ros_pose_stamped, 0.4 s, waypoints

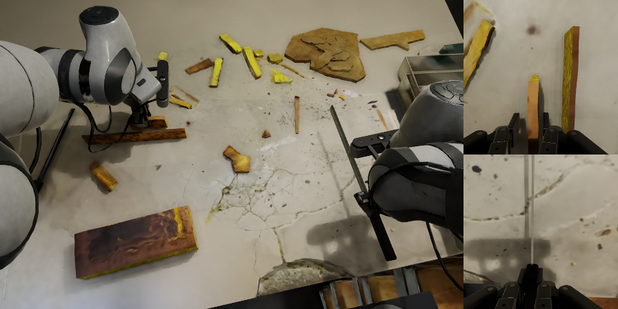R 265 -332 97, -20 0 -98, 4 -100 -1, 17. L 650 172 39, -1 1 -100, -99 11 1, 33. Camera 147 21 772, 43 -8 -90, -19 -98 0
right_pose: {position: {x: 0.2651, y: -0.3317, z: 0.0966}, orientation: {x: -0.994, y: -0.022, z: 0.103, w: 0.000}}
right_gripper: {position: 0.0172}
left_pose: {position: {x: 0.6501, y: 0.1721, z: 0.0386}, orientation: {x: 0.668, y: -0.744, z: -0.004, w: 0.000}}
left_gripper: {position: 0.0325}

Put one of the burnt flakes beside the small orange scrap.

right_pose: {position: {x: 0.2651, y: -0.3315, z: 0.0965}, orientation: {x: -0.994, y: -0.022, z: 0.103, w: 0.000}}
right_gripper: {position: 0.0004}
left_pose: {position: {x: 0.6021, y: 0.1792, z: 0.0912}, orientation: {x: 0.678, y: -0.735, z: -0.002, w: 0.001}}
left_gripper: {position: 0.0594}
